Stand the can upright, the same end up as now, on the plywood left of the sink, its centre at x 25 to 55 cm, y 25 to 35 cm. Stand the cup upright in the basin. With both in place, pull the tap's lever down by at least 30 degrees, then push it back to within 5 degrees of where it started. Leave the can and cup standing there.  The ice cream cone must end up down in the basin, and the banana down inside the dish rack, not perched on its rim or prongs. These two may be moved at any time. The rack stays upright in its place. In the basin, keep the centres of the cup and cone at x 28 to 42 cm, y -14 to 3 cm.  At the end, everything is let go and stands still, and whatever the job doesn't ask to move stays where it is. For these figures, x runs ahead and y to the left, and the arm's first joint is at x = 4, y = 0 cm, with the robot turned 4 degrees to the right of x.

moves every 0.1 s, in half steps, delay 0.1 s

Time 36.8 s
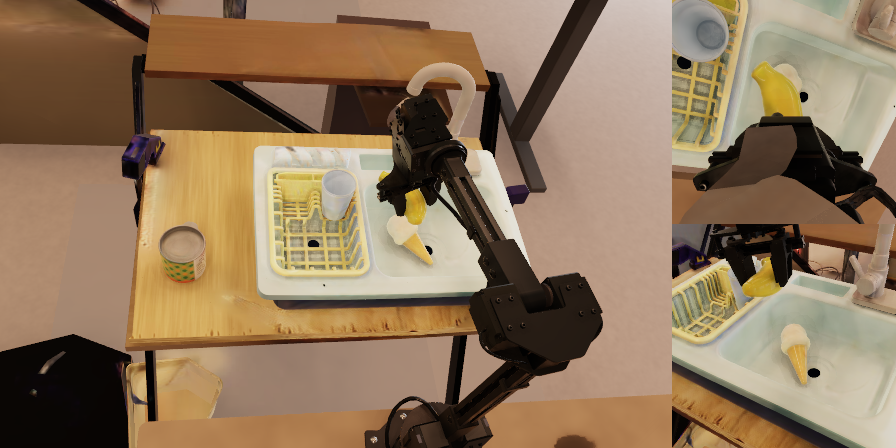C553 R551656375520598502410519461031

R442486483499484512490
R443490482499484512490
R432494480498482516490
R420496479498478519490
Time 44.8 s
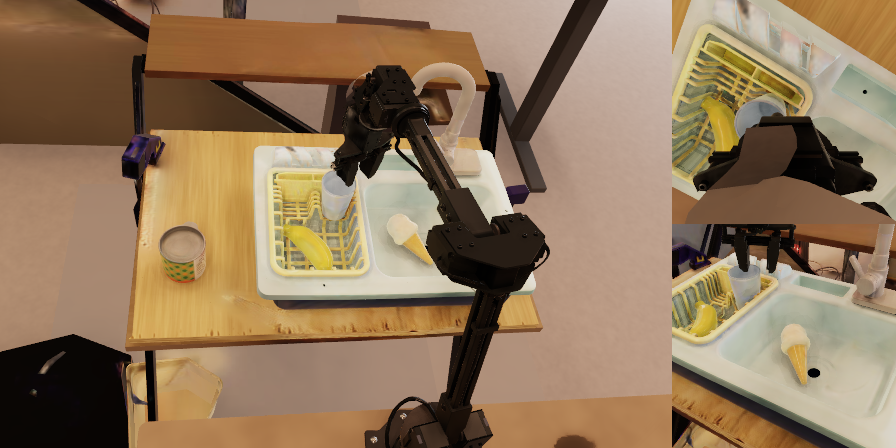C553 R535663391494600494419492443026

R499494502
R499494502
R497494500
R499494502
R499494502
R499494502
R497494500
R497494500
R499494502
R499494502
R497494500
R499494502
R497494500
R499496502
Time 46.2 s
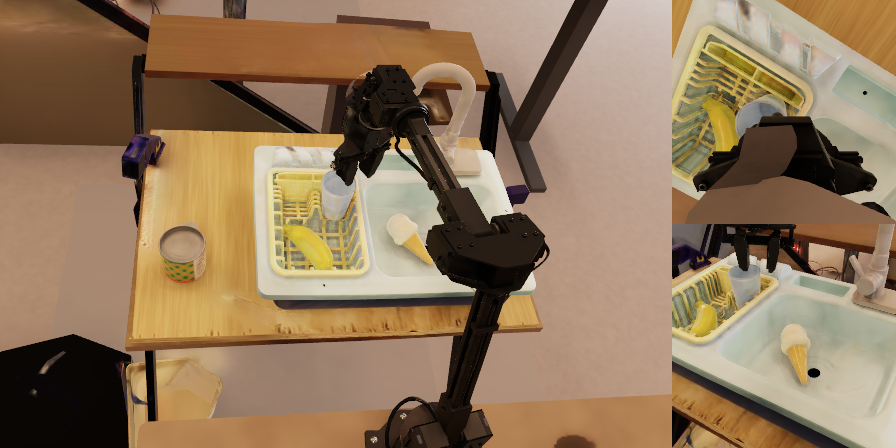C553 R534663392494600494419492442026

R500496500
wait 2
R499504502
R498512503
R499518502
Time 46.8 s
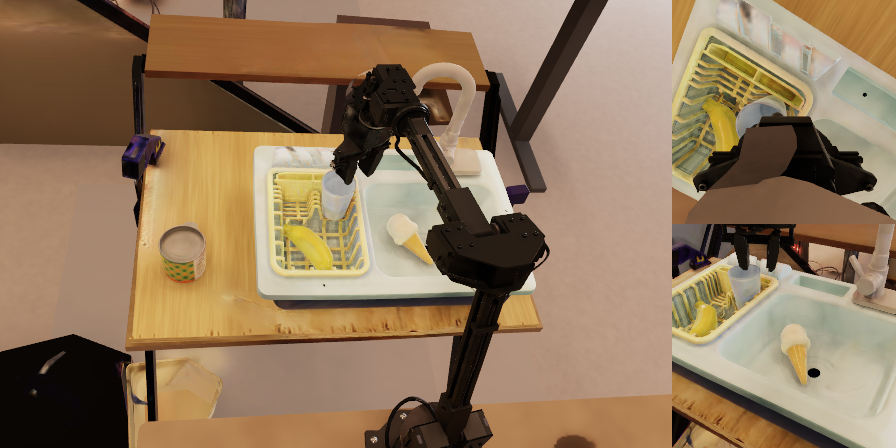C553 R534663392493600495419492442026

R498520499
R497520498
R497518498
R498516499
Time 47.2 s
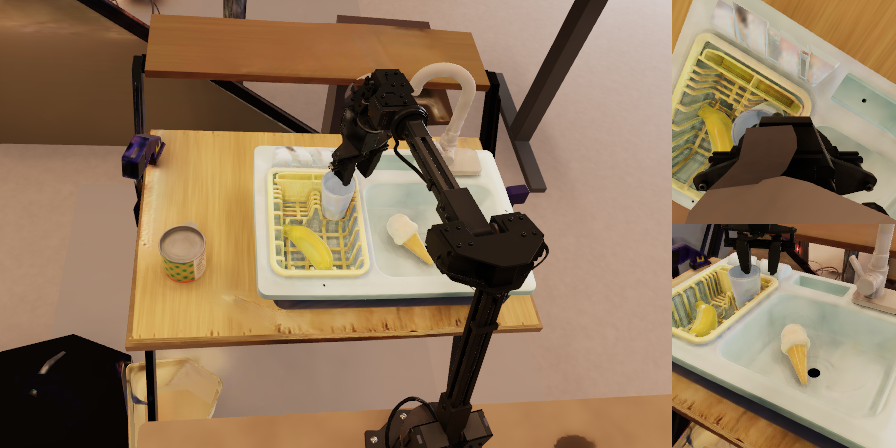C553 R534665393493600497419492442026

R496516499
R497516498
R497512498497500500473
R497504498497500500473
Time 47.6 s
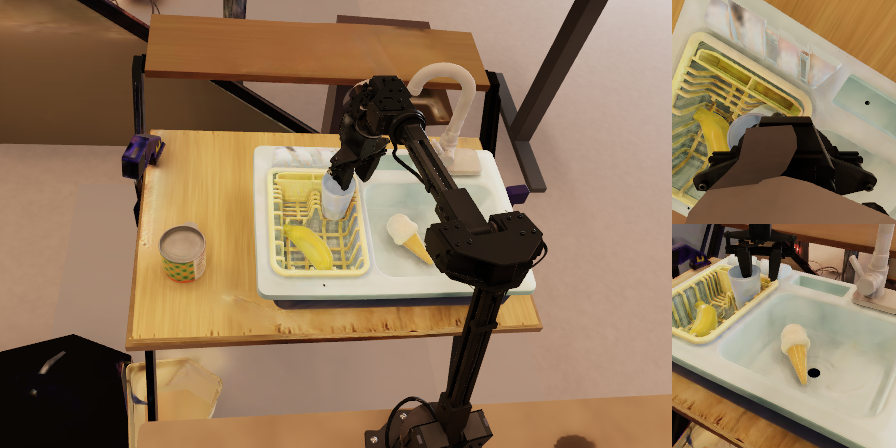C553 R534667393493600497419492442019

R498502499498500499487
R498504499498500499494
R500504497498500499494
R501504498498500499494
hold
hold
hold
R500504497
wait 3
R498490499
R500478500
R507446498
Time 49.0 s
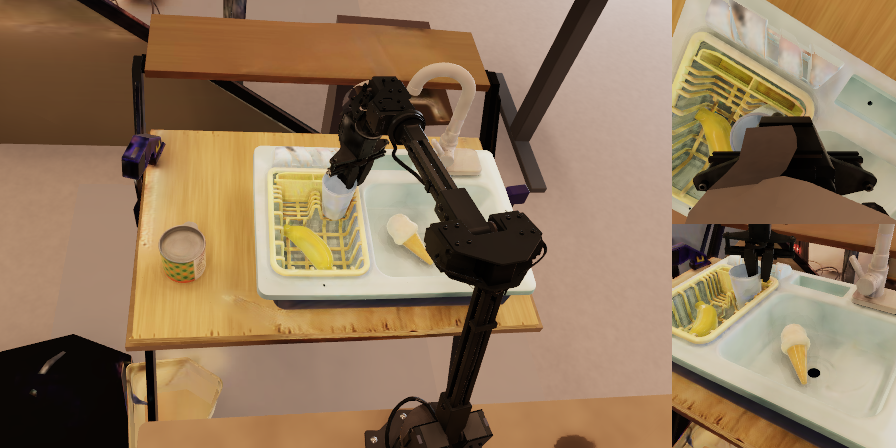C553 R534667393492600495419491442006

R512418497500498500494
R538420494504494501494
R566432490504490501494
R581456487503494500494
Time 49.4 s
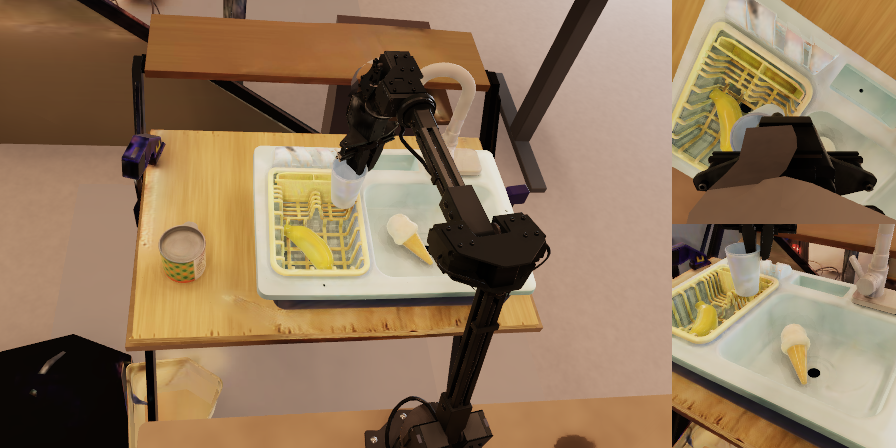C553 R537657391493599492422489438006

R581478487503494500494
R576490483501492498494
R551494486
R551500486503496500494
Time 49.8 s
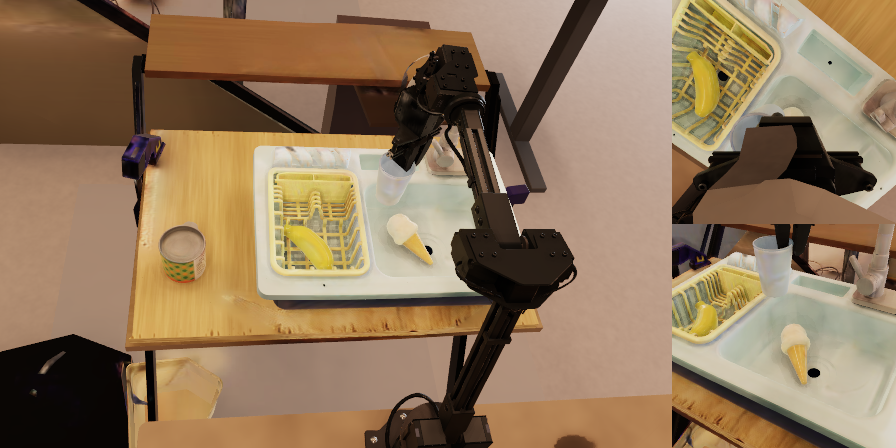C553 R552652390492599494426490434006

R563510483501490498494
R575512485501494498494
R571524486503496500494
R563538488504496498494
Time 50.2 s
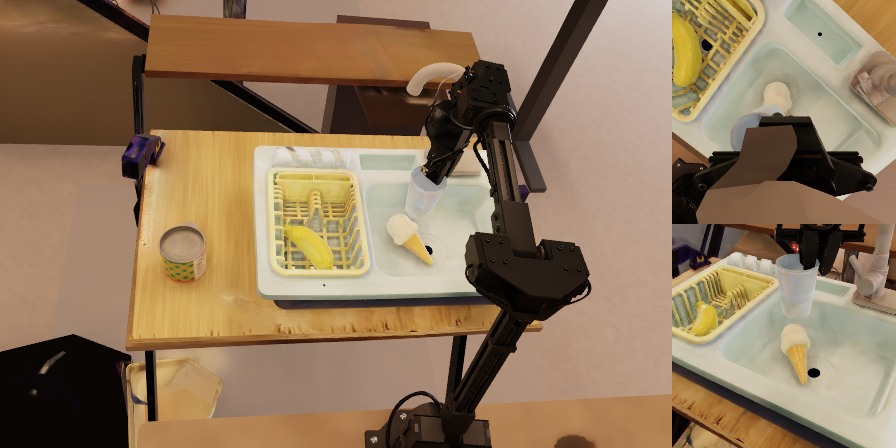C553 R563655387492599492431489429006

R559544485502494497494
R540526491
R536524492500498497494
R538532494
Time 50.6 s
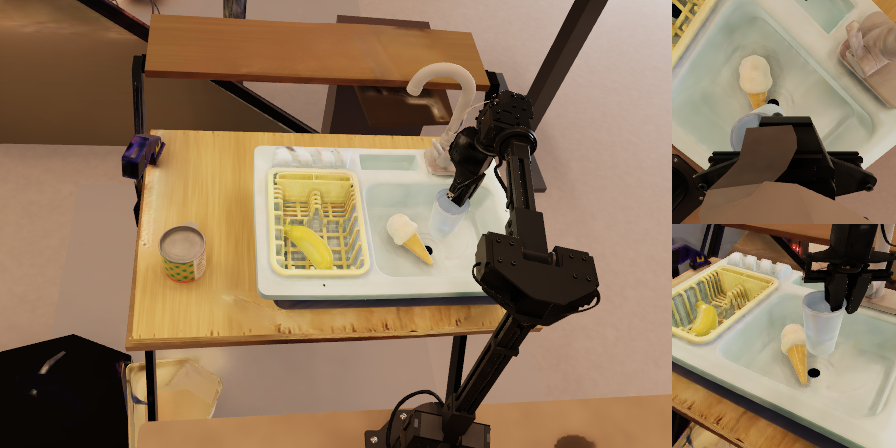C553 R572663385492599493434489426006

R539534492501498498494
R535526491
R525520494500498497494
R519518495
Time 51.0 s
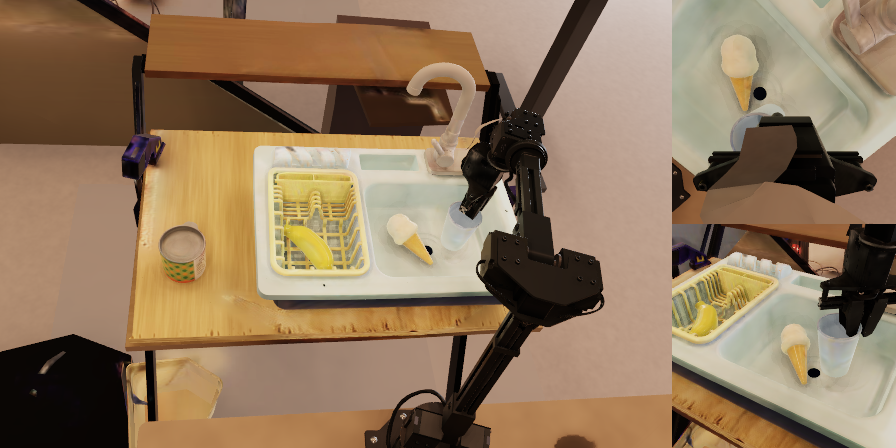C553 R578668384492600494435491424006

R515516497
R515516497
R514514498501498498494
R512514497
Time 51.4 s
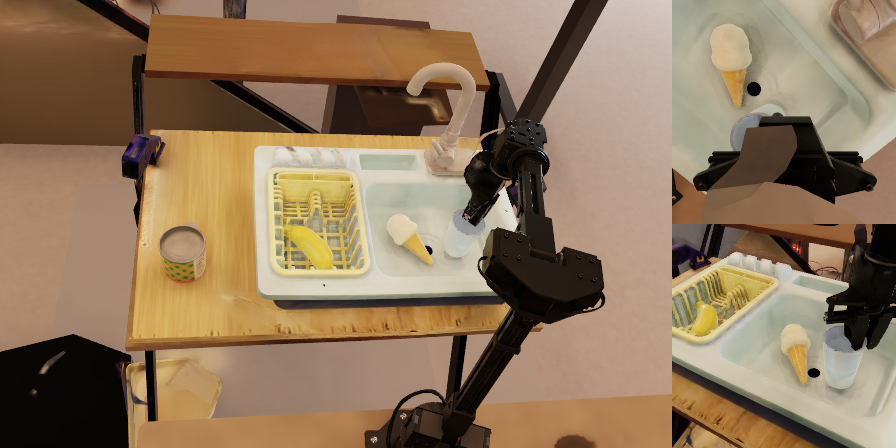C553 R580672384493600494436491424006

R510510497
R508508499
R506508499
R506504499500498497519
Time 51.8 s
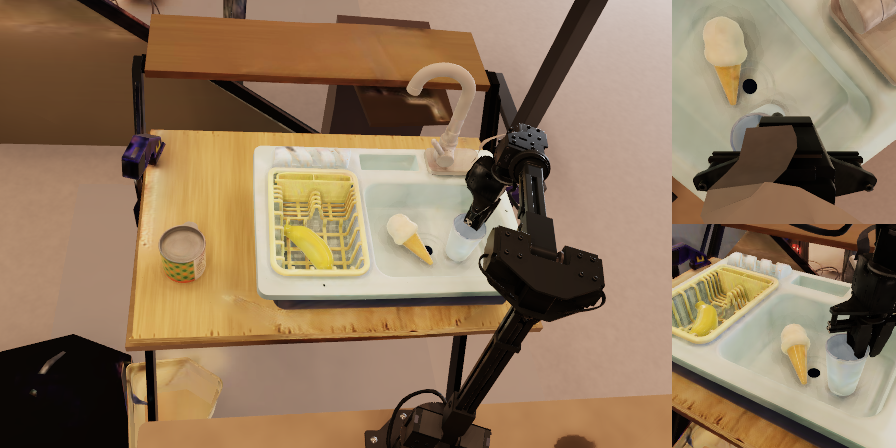C553 R581674383493600494436491424006

R504502498500498497519
R504502498500500497513
R504500498
R506500499
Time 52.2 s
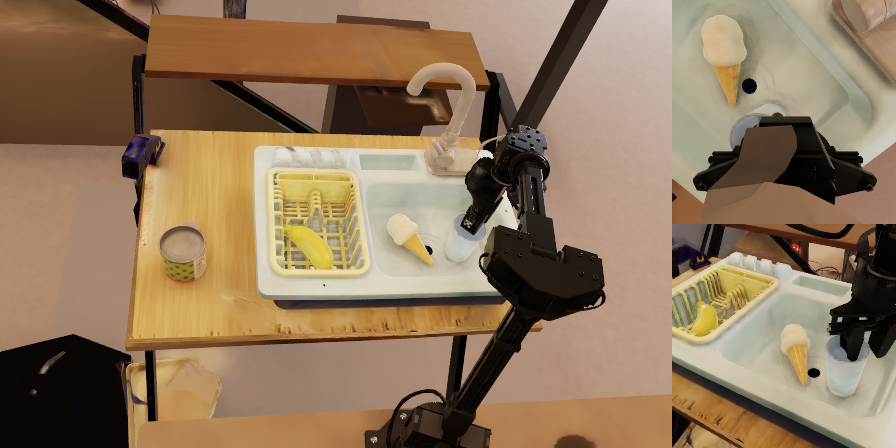C553 R581674383493600494436491423023

R506500499
R506498499
R506500499
R504500498
R504500498
R504500501
R506500499
R506500499
R504498501
R506500499
R506500499
R506498499
R506500499
R506500499
R506500499
R504500498
R506500499
R503500500
hold
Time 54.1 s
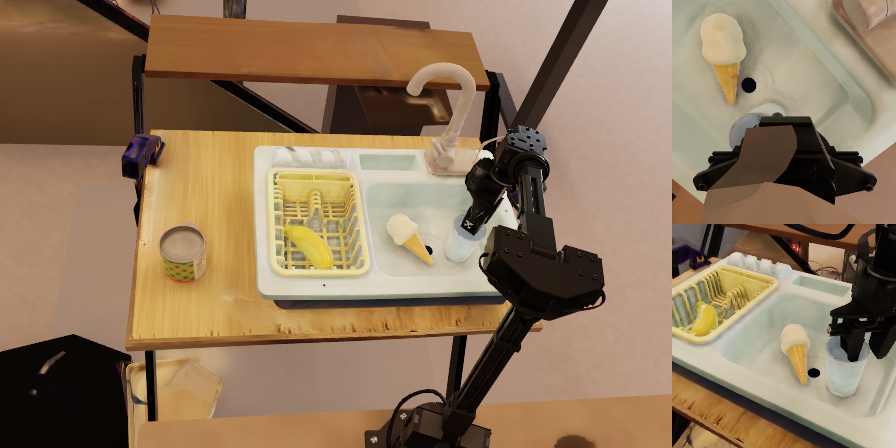C553 R581674383493600494437491423023

hold
R503498500
R503498500
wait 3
R500486500
R502472501
R498458503506502499500
R492448507510504497500
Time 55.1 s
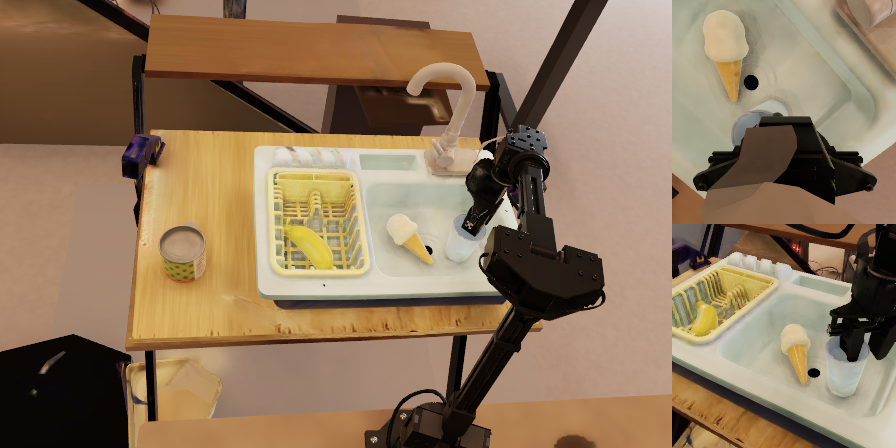C553 R581673383493599492437490423023

R485452513522508494500
R477468520530512490500
R473478522535510491500
R469482524535510491500
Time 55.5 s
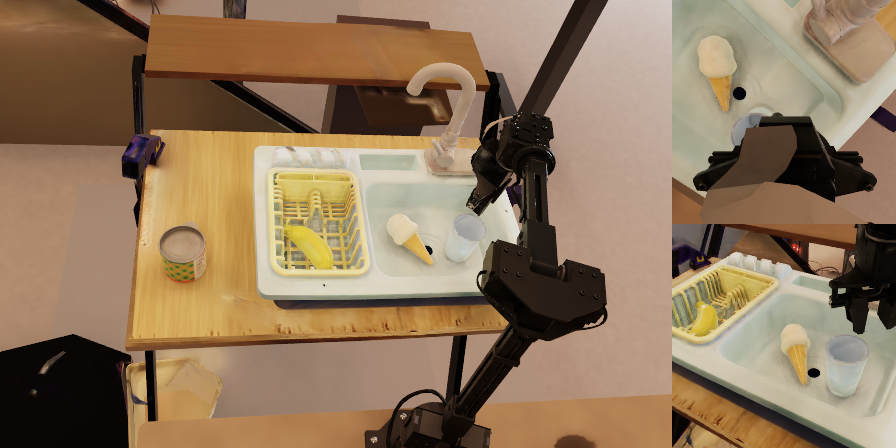C553 R580665387499599510431507428023

R470482522536512492500
R470482522536510492500
R469484521535510494500
R469484521536508495500
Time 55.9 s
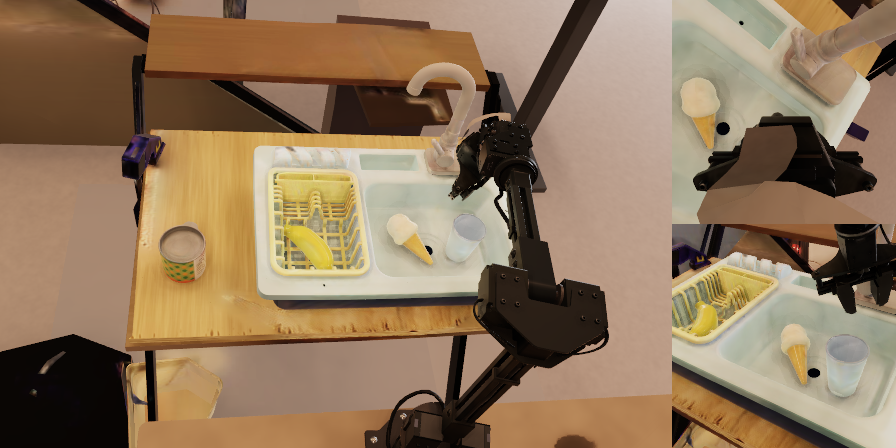C553 R576662392508593535426529439023

R469482521536508495500
R469482521535510497500
R469484521535508497500
R466484522537506498500
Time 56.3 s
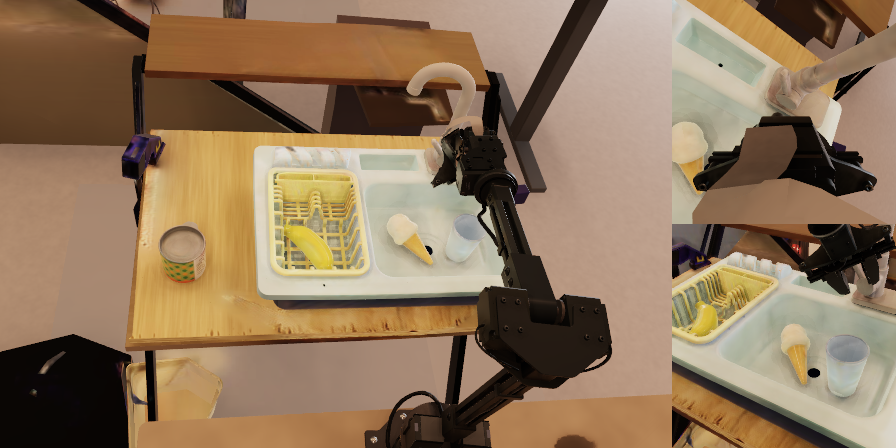C553 R571659397515580558423546456023

R469486521534506498500
R471488518531504499500
R479494511521502499500
R484500511510500500500
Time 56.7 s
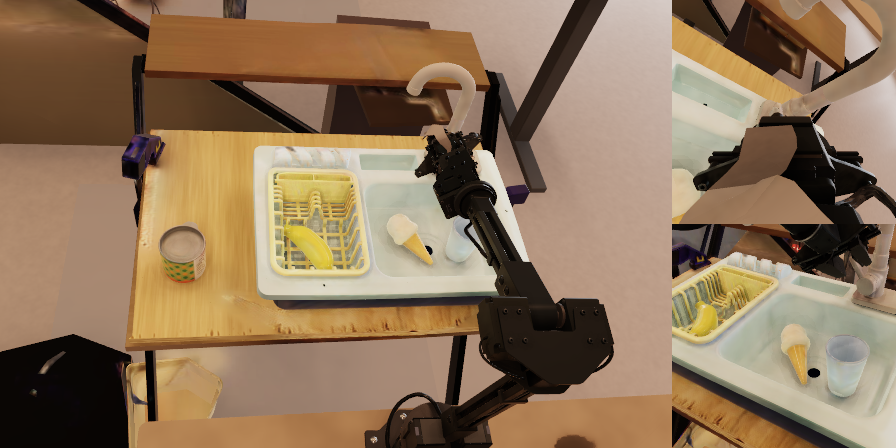C553 R567657402521564574422557473023

R489502514509500502500
R492504517509502502500
R492504514507500500500
R493508512
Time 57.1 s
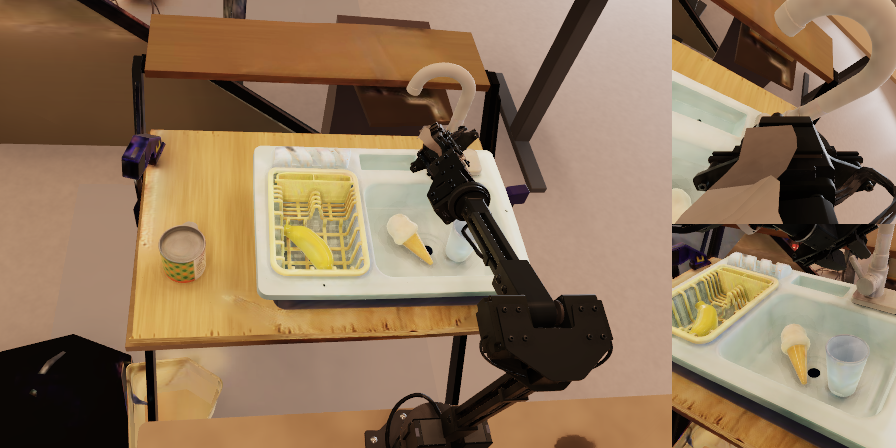C553 R566656404522557579422559479023

R497508513
R497508510
R498506506
hold
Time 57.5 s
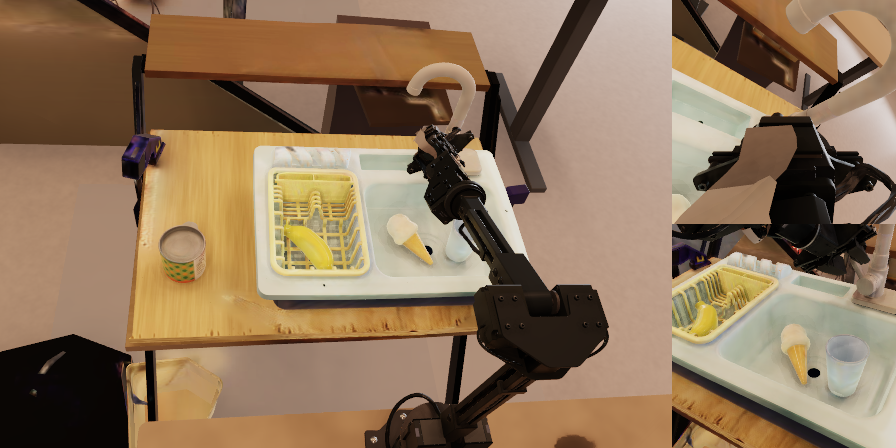C553 R565658405522558579423559478023

hold
hold
R499504504
R498506509
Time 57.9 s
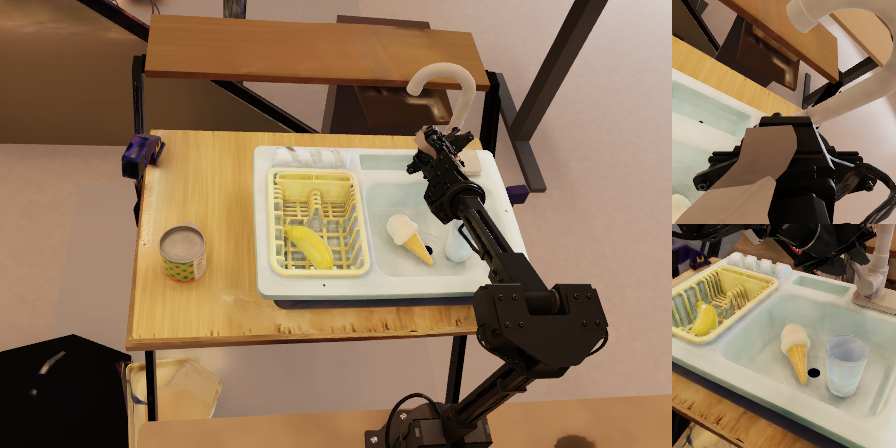C553 R565658405522558579422559478023

R501508511
R503508512
R502508514
R501506511
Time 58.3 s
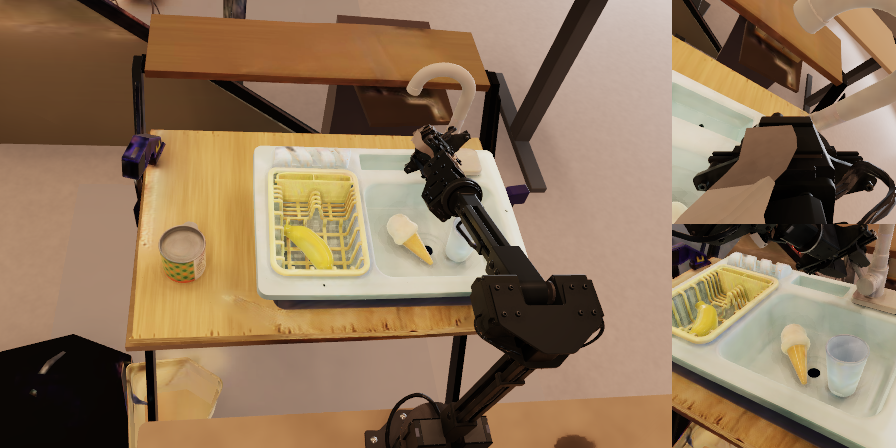C553 R565660407521558579423559477023

R503506510
R503506510
R502502507502502501476
R502500504502502501476
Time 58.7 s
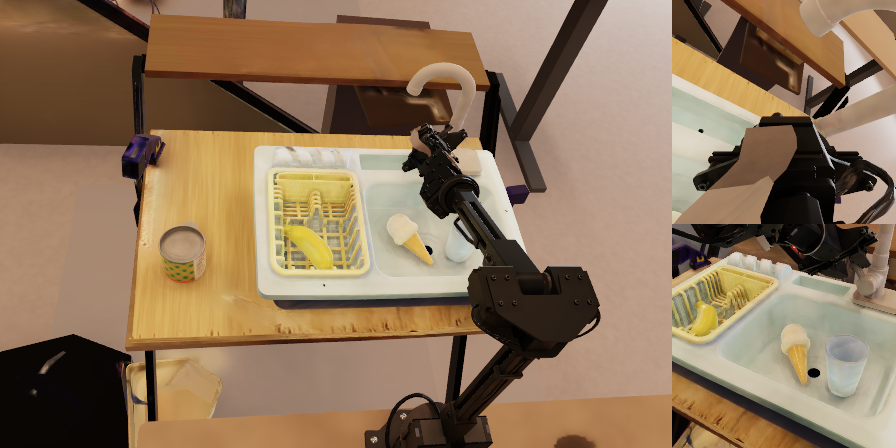C553 R565661409521558579423559477017

R502500501500502500490
R500504500500502500492
R500504500499500502492
R500504500499500502492
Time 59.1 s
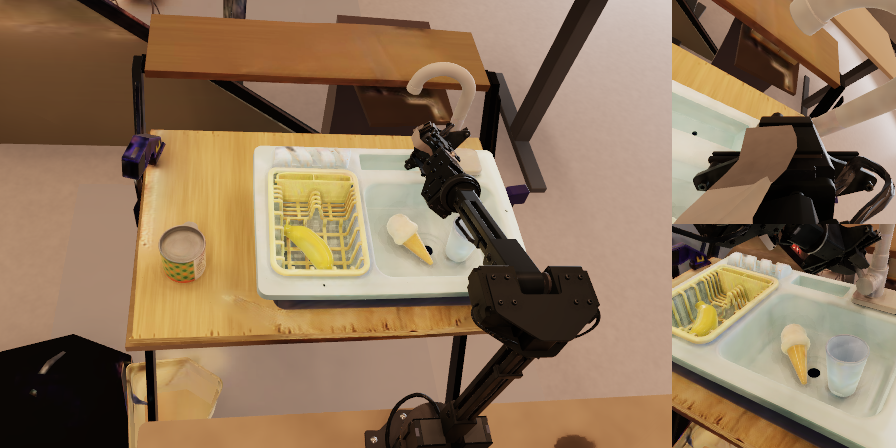C553 R565660410522557579422559479009

hold
hold
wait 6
R498502496499500492492
R496504492498500483492
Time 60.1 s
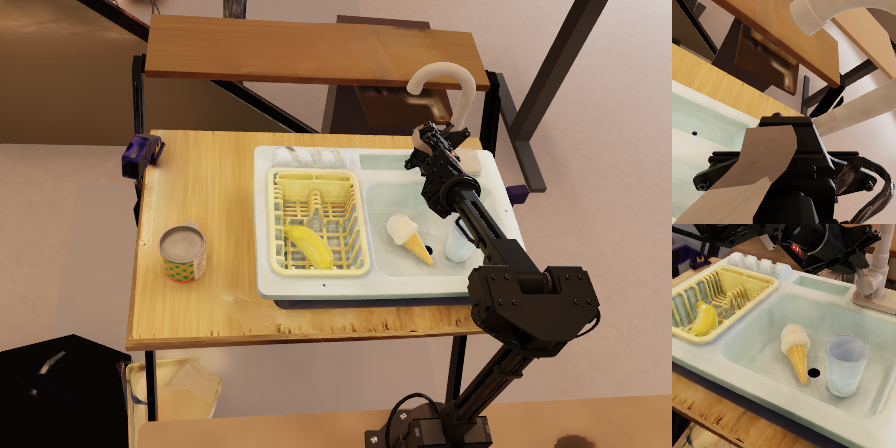C553 R565660410522557580423560479009

R496506495498500470492
R494504498496500462492
R493504500496500459492
R493506500496500459492
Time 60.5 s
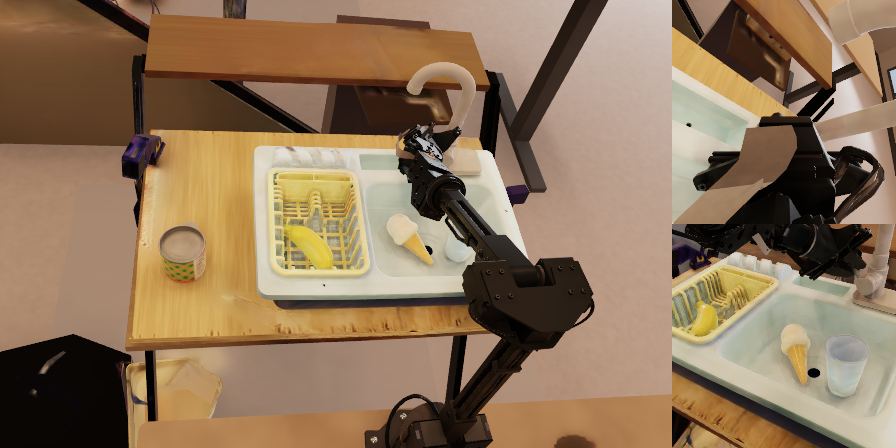C553 R564662410532552579436573478009

R496508499496502459492
R496508499496502459492
R496508499496500459492
R498508499497500458492
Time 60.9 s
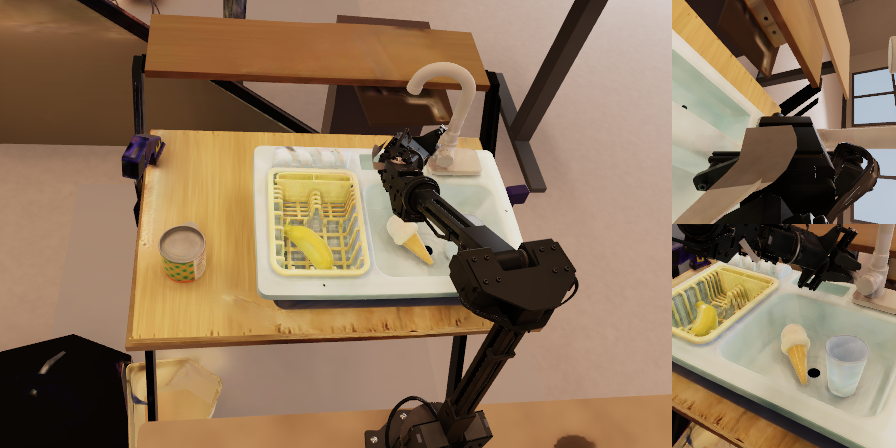C553 R563663410546544577458587475009

R498506499499502469492
R498502499499502479492
R501500498501502488492
hold
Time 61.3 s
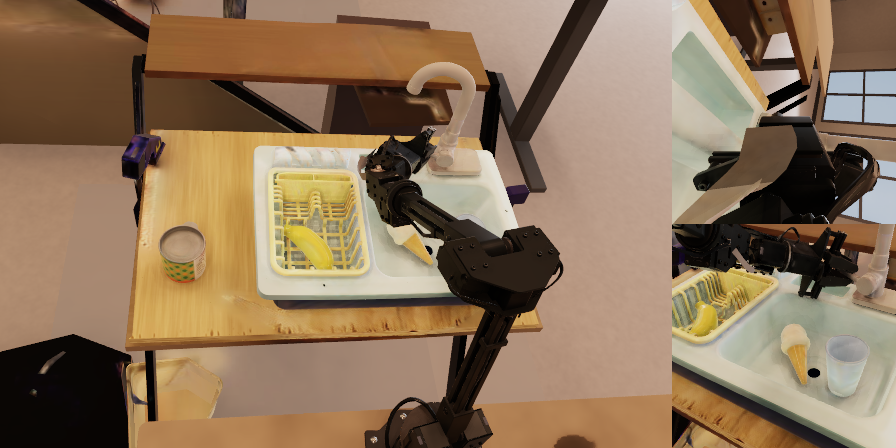C553 R563665410554536576475593474009

hold
hold
R503498500
hold
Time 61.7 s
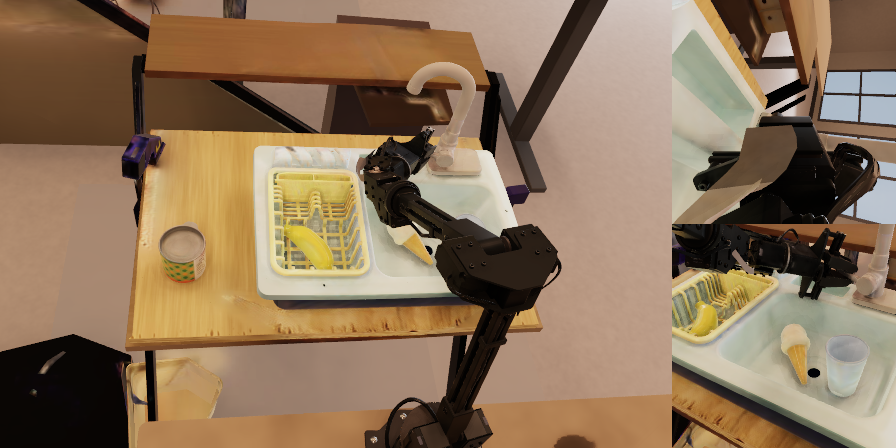C553 R563665410555535576477594474009

hold
R501496498
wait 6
R501496498501500508492
R501494498502500517492
R503492500502500530492
R503490500504500541492
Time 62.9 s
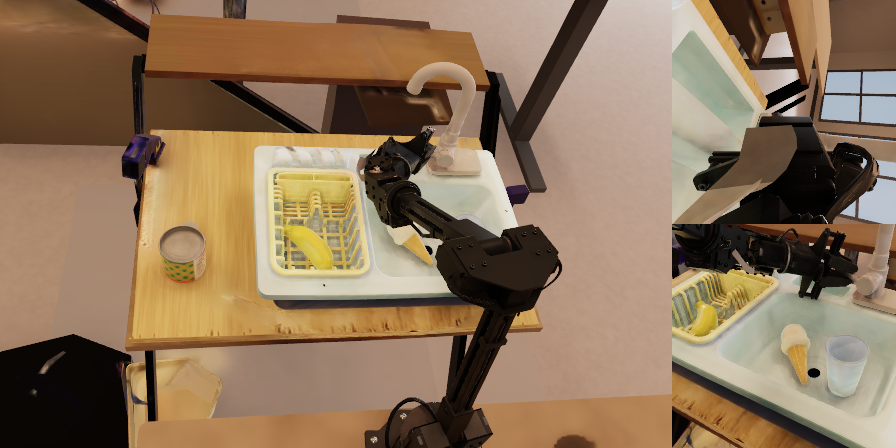C553 R563665410553537576473593474009

R504486501503500542492
R508486499504500541492
R508486499504500541492
R508488499504498541492
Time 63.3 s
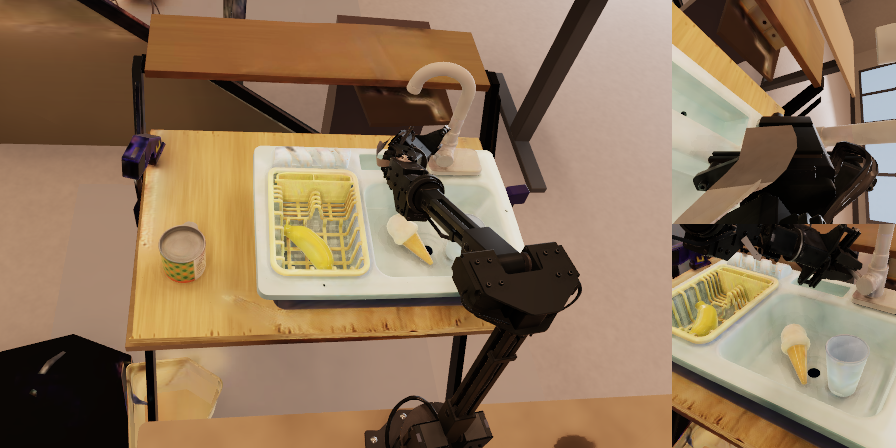C553 R564662410540548578446581478009

R510488500505498539492
R510486500504498538492
R508488499504498528492
R507488500504500518492
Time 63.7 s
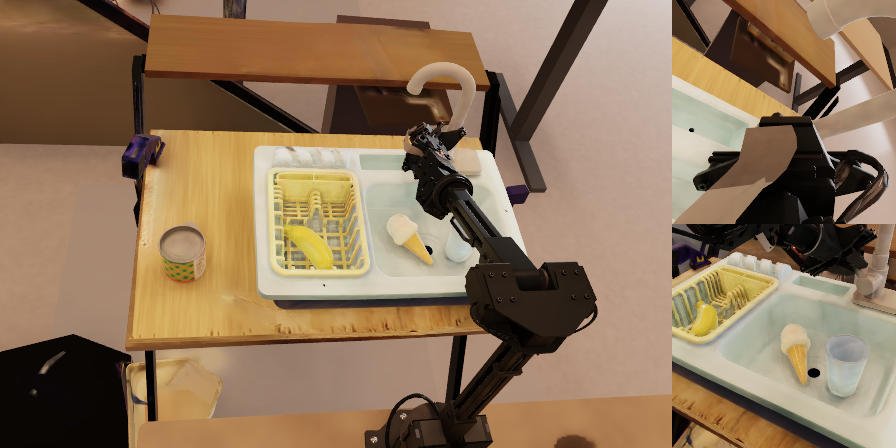C553 R565661410525556579426564479009

R504494501503500510518
R502496501502500504518
R502494501502498501513
R500494503
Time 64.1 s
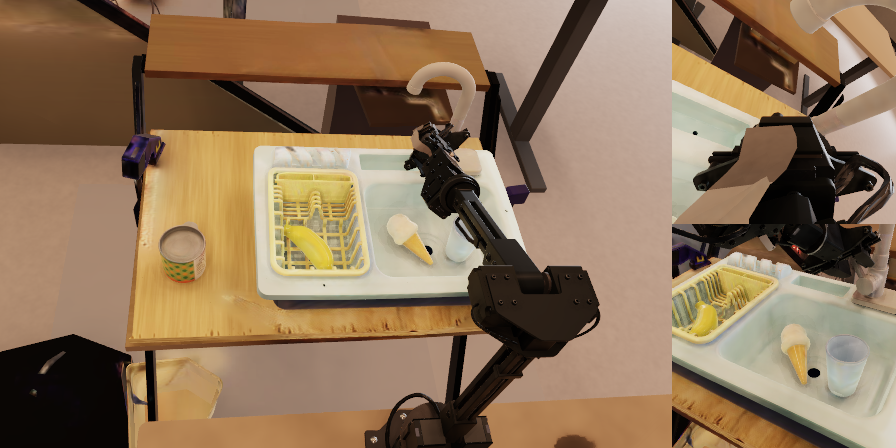C553 R565661409522557579422559479024

R499496502
R499494502
R499494502
R500494503
R500494503
R500494503
R500496503
R500494503
R499494502
R499494502
R500496503
R500494503
R499494502
R499494502
R500494503
R500496503
R499496502
R499494502
R500492503
R500492503
R500496503
R500496503
R500494503
R500492503
R500494503
R499496502
R499494502
R499494502
R497492498
R496488492
R490480477
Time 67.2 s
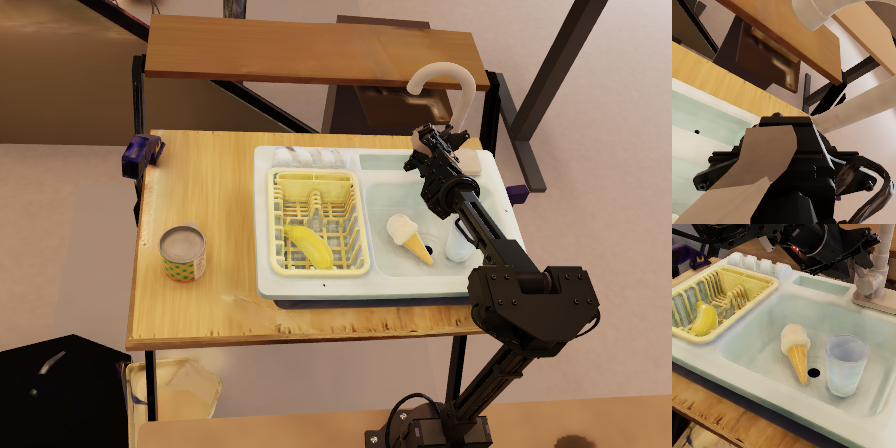C553 R565661409522558579422558479025

R484470465
R480468464
R478472473
R481480478
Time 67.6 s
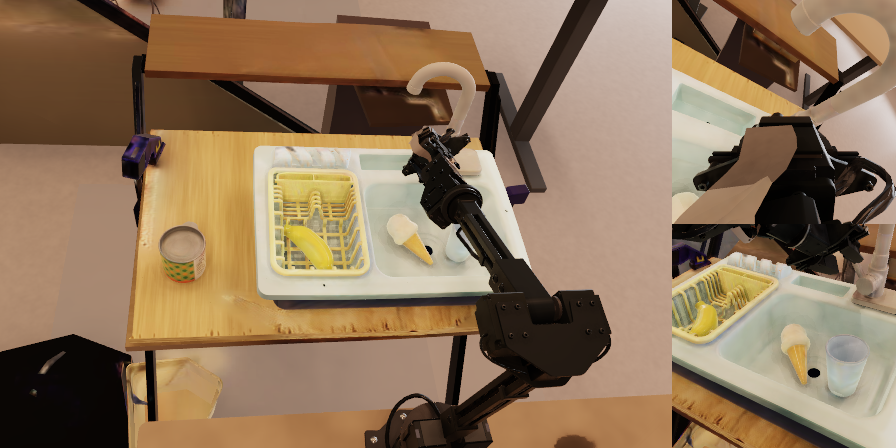C553 R563657403522557579421558480025

R486484482
R488484486
R490488490
R492490491
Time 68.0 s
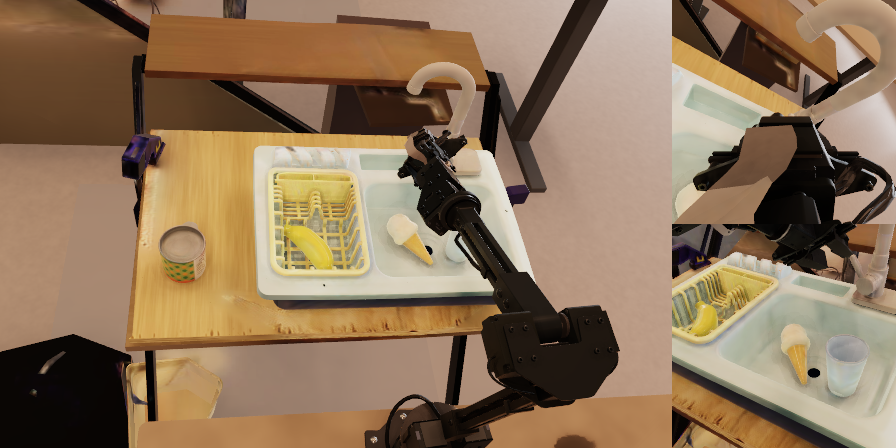C553 R561655400522557579422559479025

R491490488
R490488487
R490488490
R494492495
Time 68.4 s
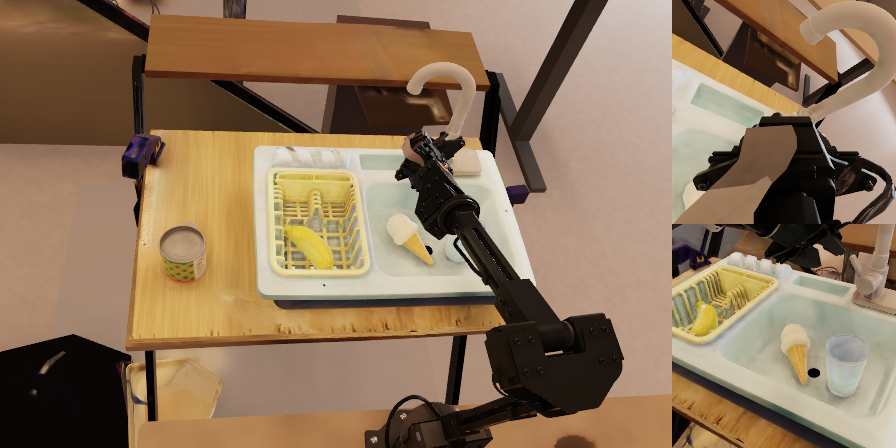C553 R560653398522557579422559479025

R498496499
R498496499
R498496499
R498496499
R498496499
R498496499
R498496499
R498496499
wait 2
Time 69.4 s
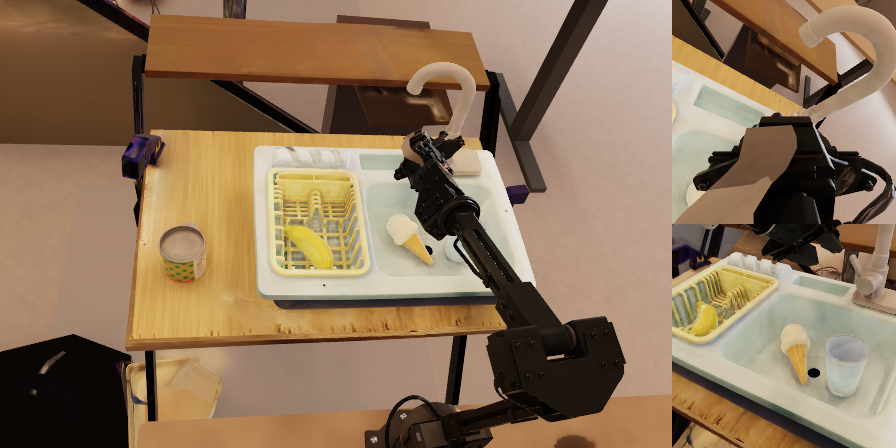C553 R559653397521557580421558479025

hold
hold
hold
hold
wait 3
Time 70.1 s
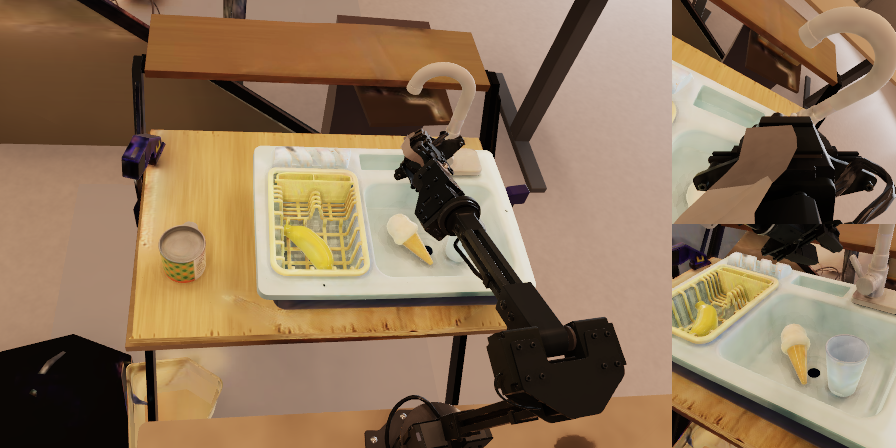C553 R559653397521557580422558479025

hold
hold
hold
hold
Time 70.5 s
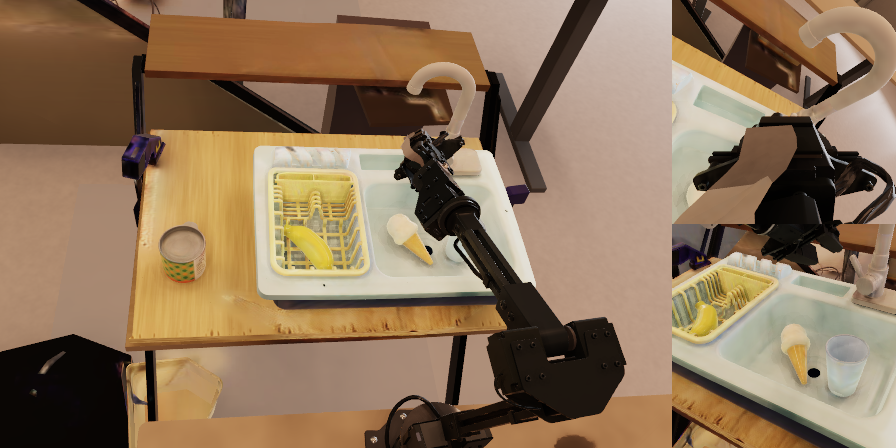C553 R559653397521557580422558479025

done
